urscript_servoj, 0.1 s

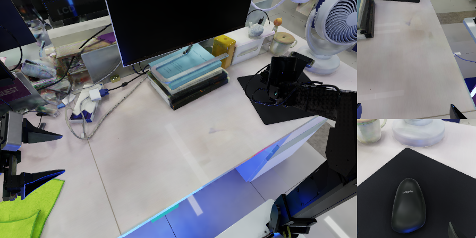R joints -31 93 55 6 34 21, 324 -621 120, 28 -85 -45, -95 -32 0, 87. L joints -6 114 109 -82 61 91, 369 109 209, -10 -87 -48, -99 13 -3, 87. Camera 67 -24 600, 52 -30 -80, -50 -87 0
servoj([-0.5387, 1.6209, 0.9599, 0.0967, 0.5854, 0.3695]) # right
rq_move(2) # right
servoj([-0.1083, 1.9895, 1.9000, -1.4318, 1.0666, 1.5915]) # left
rq_move(4) # left

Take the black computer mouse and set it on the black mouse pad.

halt
